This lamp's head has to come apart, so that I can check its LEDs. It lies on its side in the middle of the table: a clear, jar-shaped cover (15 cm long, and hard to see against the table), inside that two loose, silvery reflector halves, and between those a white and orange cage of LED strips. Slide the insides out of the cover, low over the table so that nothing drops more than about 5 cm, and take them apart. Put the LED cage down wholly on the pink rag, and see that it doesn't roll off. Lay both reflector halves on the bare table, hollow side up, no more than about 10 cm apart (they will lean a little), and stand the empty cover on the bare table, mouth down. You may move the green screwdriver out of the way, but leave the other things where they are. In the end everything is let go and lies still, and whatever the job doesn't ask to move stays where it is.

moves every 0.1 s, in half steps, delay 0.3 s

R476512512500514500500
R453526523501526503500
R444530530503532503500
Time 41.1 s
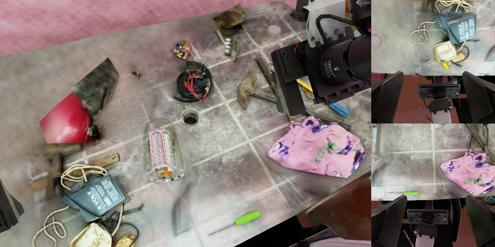C565 R551608313481589541591501540087 L423609259485588545593496538087

R441532532501532503500
R439534531502528501500
R429538525498524499500
R453528519500520500500
R453528519498518499500
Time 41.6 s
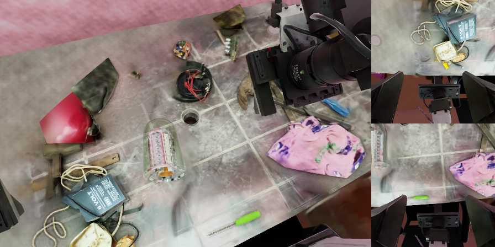C565 R540614315484590540595503532087 L423609259485588545593496538087

R449532515498518499500
R435542514494514498500
R426548511493514497500
R427550511493516497500
R430546510495516496500
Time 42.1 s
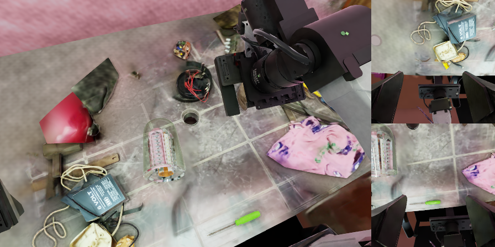C565 R527621316486592536596503528087 L423609259485588545593496538087

R429542512495516496500
R429540514495516496500
R431534515497516497500
R431532513497516497500
R428532510495516496500
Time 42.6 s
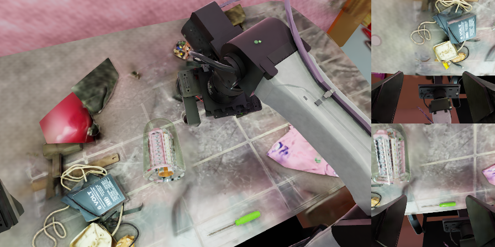C565 R513634315491596527597502525087 L423609259485588545593496538087

R435530508496516494500
R438536505494514493500
R439536503492512493500
R441536504492510493500
R442538506494506493500
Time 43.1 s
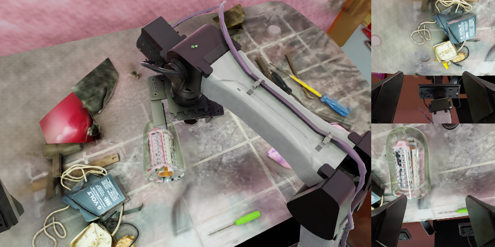C565 R497642317493597523598502520087 L423609259485588545593496538087

R452540503493502495500
R459534506494502498500
R466526505494502498500
R480526501493502497500
R494528493491502495500
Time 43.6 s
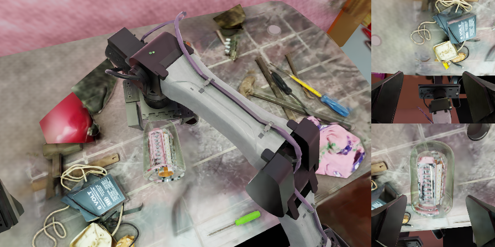C565 R484651320493597521598502520087 L423609259485588545593496538087

R507528488488502493500
R507528488488504493500
R509532488488504493500
R509534488488504491500
R510532491488504491500
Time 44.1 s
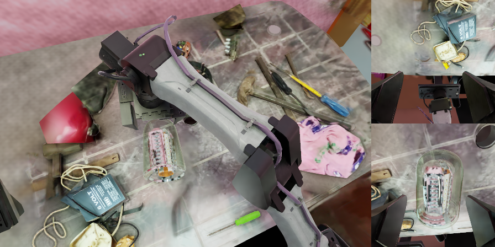C565 R481655322493598520598503520087 L423609259485588545593496538087

R508530490488504491500
R510528491490504492500
R510520491489504494500
R510514491491504495500
R510512491491504495500
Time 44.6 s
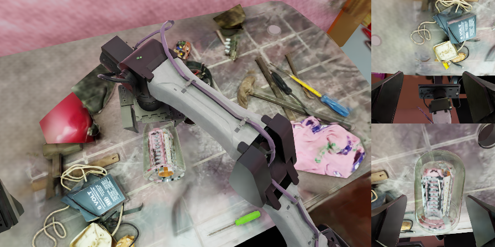C565 R481659322496598518598501520087 L423609259485588545593496538087

R510512491491504495500
R510512491491504495500
R510512491491504495500
R512508492493504495500
R510500495495504496500
R508496496
R504496500
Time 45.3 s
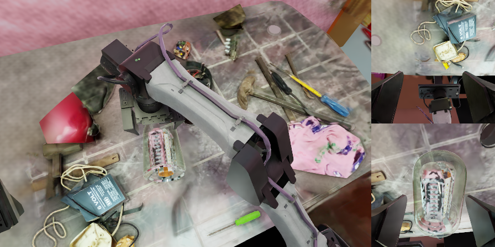C565 R482661321497599515598500519087 L423609259485588545593496538087

R504498500
hold
hold
hold
hold
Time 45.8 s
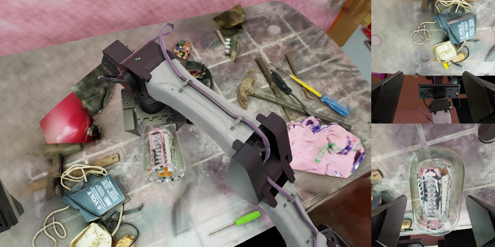C565 R483660320499599514598499518087 L423609259485588545593496538087

R494512511503500503500
R489520517504502506500
R488528521506502507500
R489534517504502506500
R491534514505502504500
R491528512505502504500
R491520512505500504500
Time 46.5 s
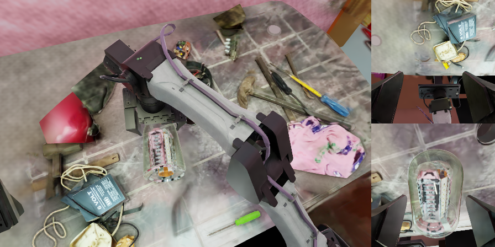C565 R483663321499599513599499517087 L423609259485588545593496538087

R494518511
R497518507503500503500
R500522504502500501500
R500514506
R500514504
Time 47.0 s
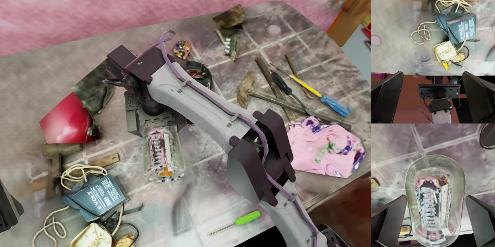C565 R483667321499599513599499516087 L423609259485588545593496538087

R502514505
R502514505
R502514505
R503514503
R502512505
R502512505
R503512503
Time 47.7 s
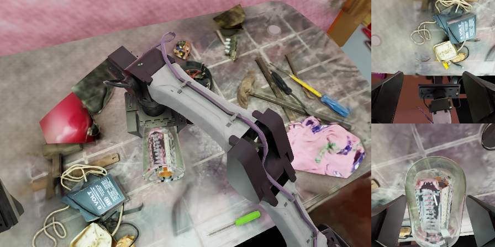C565 R483667321498599513599499516087 L423609259485588545593496538087

R503512503
R502512505
R503512503
R503512503
R503512503501500498487
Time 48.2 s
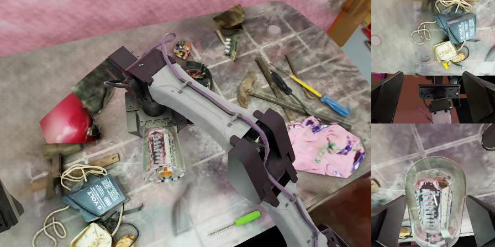C565 R483667321498599513599500516087 L423609259485588545593496538087

R503512503501500498487
R503512503501500498488
R502512505501500498489
R503512503501500498489
R514492490496500492490
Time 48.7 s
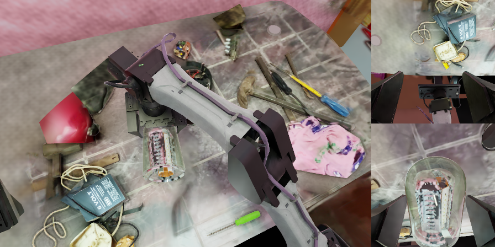C565 R483667321498599514599500516087 L423609259485588545593496538087

R527470478494500487490
R512452492500500494490
R497432503506500500490
R488440508509500503490
R497458501506500500490
R507480492
R509484488
R505484491
